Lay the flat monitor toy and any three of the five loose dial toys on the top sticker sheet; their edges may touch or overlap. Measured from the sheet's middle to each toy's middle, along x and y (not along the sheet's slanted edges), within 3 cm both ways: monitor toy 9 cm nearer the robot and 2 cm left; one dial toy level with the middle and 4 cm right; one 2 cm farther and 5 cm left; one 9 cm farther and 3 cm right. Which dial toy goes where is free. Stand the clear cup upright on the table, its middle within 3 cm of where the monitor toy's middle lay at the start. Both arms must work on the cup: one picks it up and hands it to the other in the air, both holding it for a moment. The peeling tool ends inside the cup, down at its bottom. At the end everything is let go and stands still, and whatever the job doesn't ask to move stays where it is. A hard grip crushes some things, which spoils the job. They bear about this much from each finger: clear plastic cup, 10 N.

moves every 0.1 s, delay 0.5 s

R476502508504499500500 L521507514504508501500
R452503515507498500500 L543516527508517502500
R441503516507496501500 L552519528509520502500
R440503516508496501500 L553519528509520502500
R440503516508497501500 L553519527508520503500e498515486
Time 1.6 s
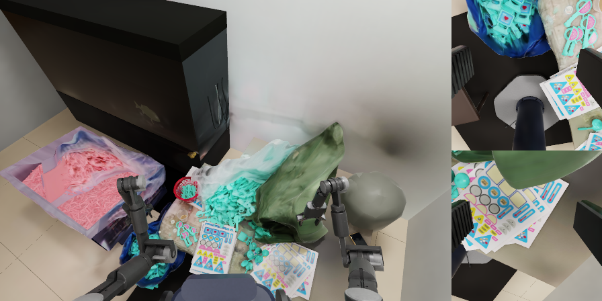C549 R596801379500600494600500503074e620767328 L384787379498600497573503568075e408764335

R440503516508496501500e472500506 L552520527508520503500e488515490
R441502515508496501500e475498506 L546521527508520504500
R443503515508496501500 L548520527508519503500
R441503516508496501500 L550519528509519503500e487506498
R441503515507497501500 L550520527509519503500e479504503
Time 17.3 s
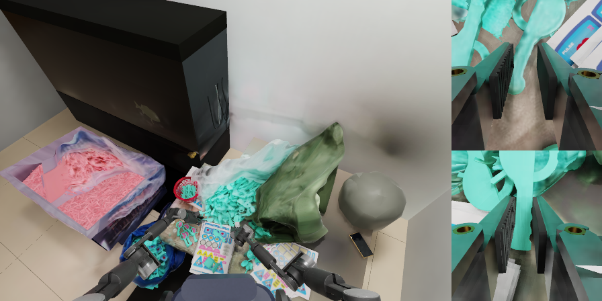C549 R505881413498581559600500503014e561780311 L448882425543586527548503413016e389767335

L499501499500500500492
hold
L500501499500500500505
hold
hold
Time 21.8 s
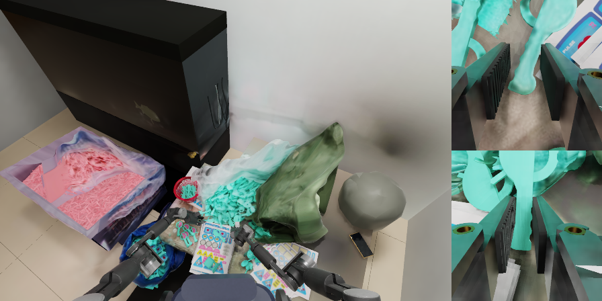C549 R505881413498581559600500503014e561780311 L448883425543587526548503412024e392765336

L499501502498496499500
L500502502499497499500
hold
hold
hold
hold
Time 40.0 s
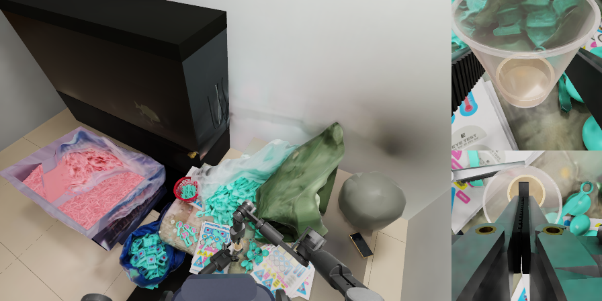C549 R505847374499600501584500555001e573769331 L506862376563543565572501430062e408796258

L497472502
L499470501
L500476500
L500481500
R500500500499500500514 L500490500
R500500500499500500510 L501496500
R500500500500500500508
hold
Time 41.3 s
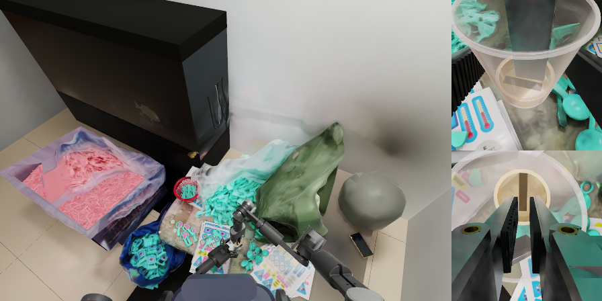C549 R505847374500600500584500555010e573768332 L505847377563543565571502430062e401797259

L500532500497500502500
L500537501497500503500
L501536502496500504500
R510500510502490509520 L501520502498500502500
R520500520504480519520e565509497 L501504501
R525511518503486514513e554507495
R518520512501493508500
R504523505500497504500
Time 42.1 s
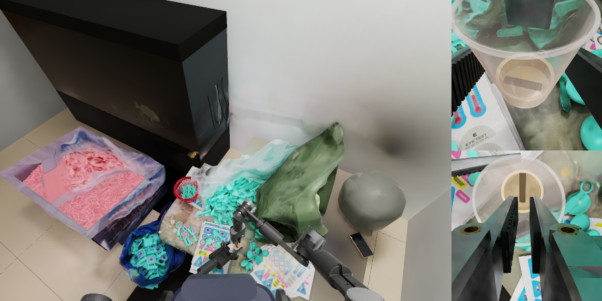C549 R505847374500600500584500555010e575769331 L505860377561548563571500430062e404797260

R499525501 Le495501504
R497514498 Le495501504
R499503498
hold
hold
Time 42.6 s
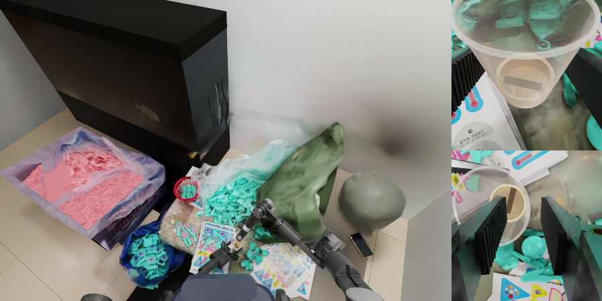C549 R510853382477597502567515573028e592772330 L505863377561549562571500430062e405797262

hold
hold
hold
R498501499500500500481
R497503498500500500481
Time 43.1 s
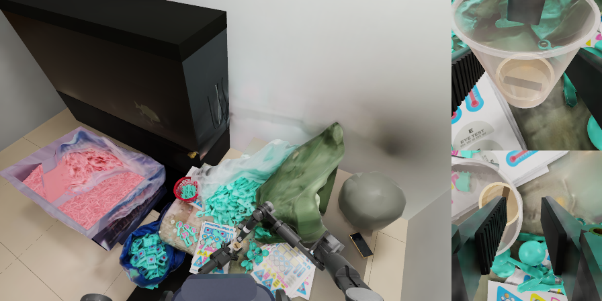C549 R509856381477597501567515573028e592773329 L505863377561549562571501430062e405797262

R498502498500500500488
hold
hold
hold
hold
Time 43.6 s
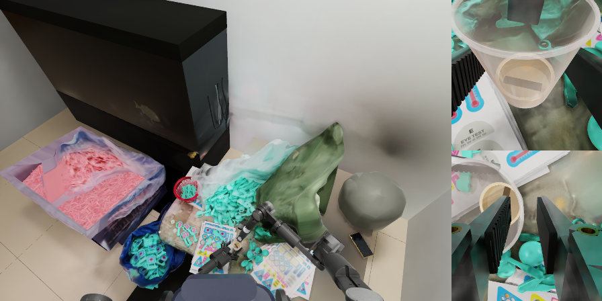C549 R509856381477597501567515573014e591773329 L505863377561549562572501430062e405797262

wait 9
R500500500500500500508
R499500499500500500508
R499500499500500500496
R499500500500500500494
hold
hold
hold
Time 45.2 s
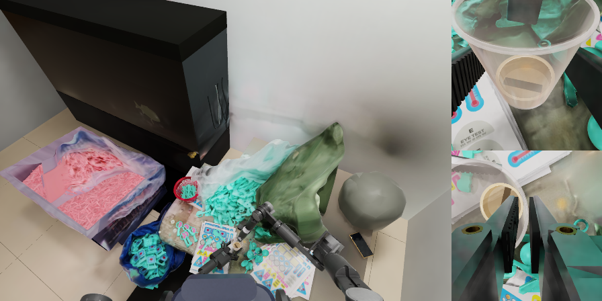C549 R509856381477597501567515573012e591773329 L505863377561549562571501430062e404797262

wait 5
L500500500500500500513
L500499500500500500513
L500500500500500500510
hold
hold
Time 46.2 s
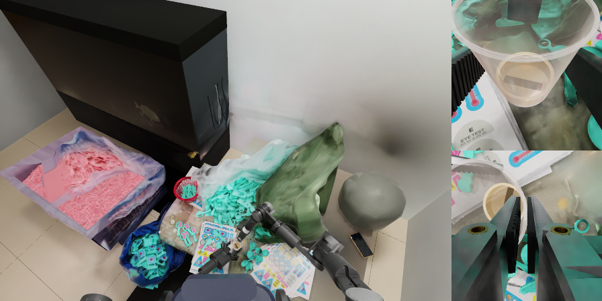C549 R508856381477597501567515573005e591773328 L505863377561549562571501430062e404797262

hold
hold
R505500505 L489491489
R510500510 L478482478
R512501513 L472480474
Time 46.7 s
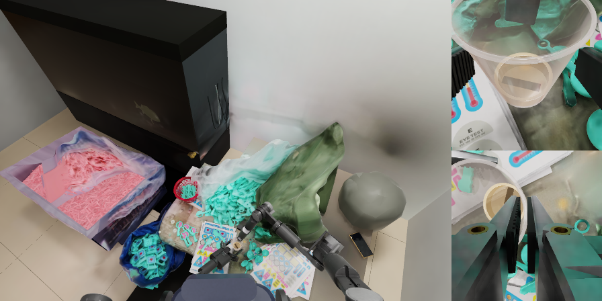C549 R508856381477597501567515573005e591773329 L505863377561549562571501430074e402797261

R513502514 L470480476
R516505521 L465473494489495509500
R519508528 L460468511479490516500
R518511528 L462454524479490517500
R516513526 L465451530479490516500
R510515517 L467451533480490515500
R505516508 L469451535481490515500
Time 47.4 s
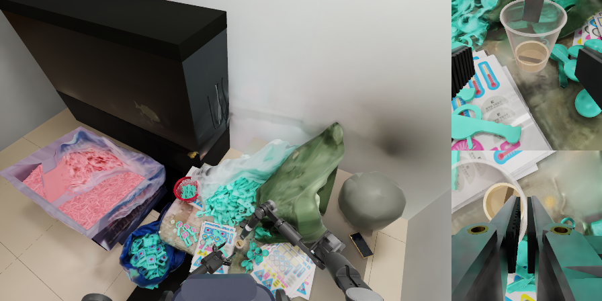C549 R513858386477597501566515573006e592772330 L492854368558554562573500432074e391796258

R501518502 L485468525491494508500
R500520500 L502483515
R499512499 Le492498507
R499503499 Le492498506
L498500501
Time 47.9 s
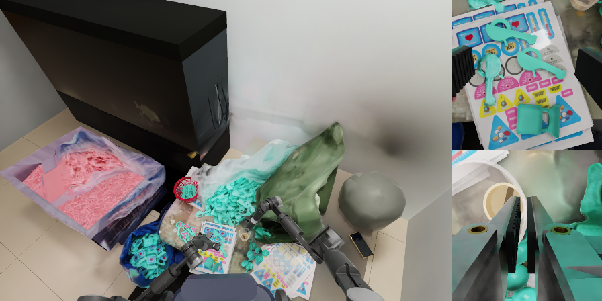C549 R521866398477597501566515573006e589768334 L467835378519592533587500450074e398794290

hold
hold
hold
hold
R501500500499500501500
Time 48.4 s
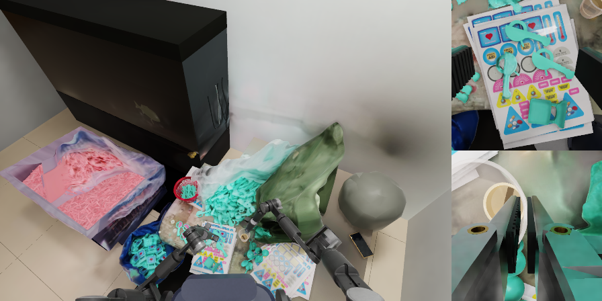C549 R521871399477597501567515573006e587768334 L467830382518592534587501451074e402790301

R502500501498500502500
R502501502497500503500
R500500500500500500500
R500500500500500500500
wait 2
R500500500500500500518
R500500500500500500518
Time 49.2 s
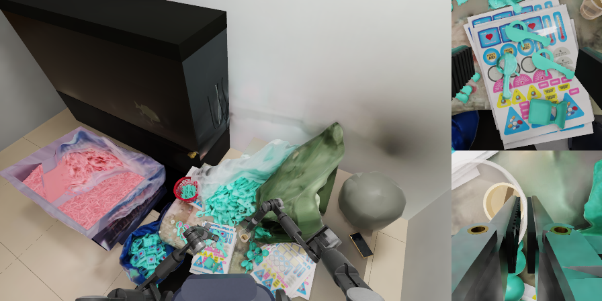C549 R521871399475597499566518573006e586767335 L467830381518592534587501451074e402790301

R500500500500500500513
hold
hold
hold
hold
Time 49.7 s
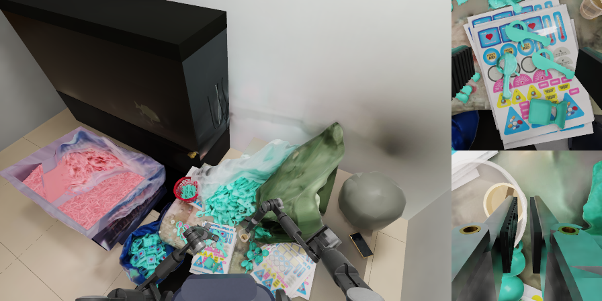C549 R521871399475597499566518573020e587767335 L467830381518592534587501451074e402790301

R503488500
R506475500
R508471502
R508472501
R499472495507501499540
R490472488513502498540
R487476481515502498540
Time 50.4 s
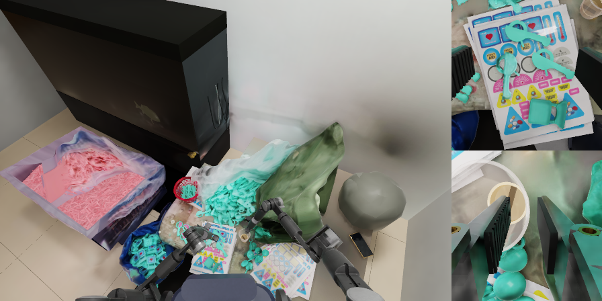C549 R521868398474597498566519573022e588767335 L467830381518592534587501451074e402790301

R482476480516502498522
R488487486508500499511
R496498494
hold
hold
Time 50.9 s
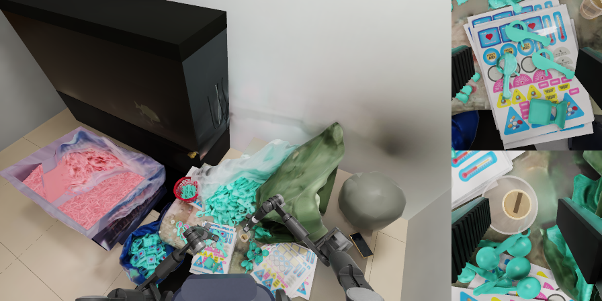C549 R520851397476596512569508572058e599770332 L467830381518592534587501451074e402790301

hold
hold
hold
hold
hold
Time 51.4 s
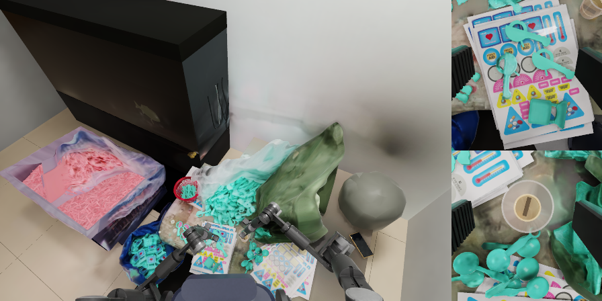C549 R516847391477595522569500572073e602773327 L467830381518592534587501451074e402790301

hold
hold
hold
hold
hold
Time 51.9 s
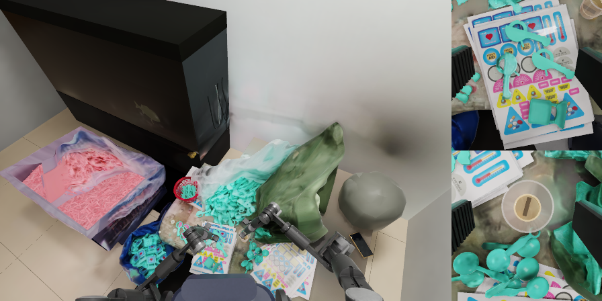C549 R516847391477595522569500572073e602773327 L467830381518592534587501451074e402790301

hold
hold
hold
hold
hold
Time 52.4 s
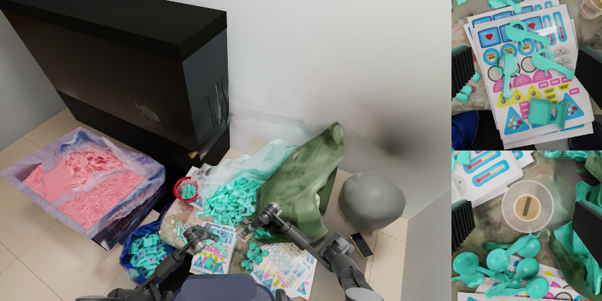C549 R516847391477595522569500572073e602773327 L467830381518592534587501451074e402790301

done
